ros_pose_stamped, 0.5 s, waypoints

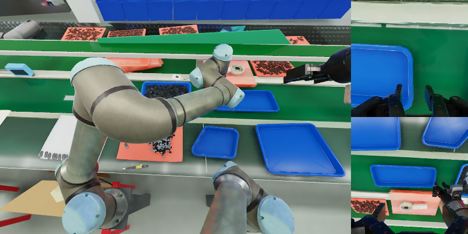R 375 -373 422, 48 -2 -88, 0 100 -2, 88. L 588 -213 76, 9 -11 -99, -2 99 -11, 39. Camera 65 -1 754, 47 2 -88, 1 -100 -2
right_pose: {position: {x: 0.3746, y: -0.3725, z: 0.4222}, orientation: {x: -0.002, y: 0.969, z: -0.010, w: 0.246}}
right_gripper: {position: 0.0876}
left_pose: {position: {x: 0.5882, y: -0.2128, z: 0.0757}, orientation: {x: -0.013, y: 0.997, z: -0.057, w: 0.045}}
left_gripper: {position: 0.0391}

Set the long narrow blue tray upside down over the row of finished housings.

left_pose: {position: {x: 0.5892, y: -0.2164, z: 0.0603}, orientation: {x: -0.013, y: 0.997, z: -0.057, w: 0.044}}
left_gripper: {position: 0.0394}
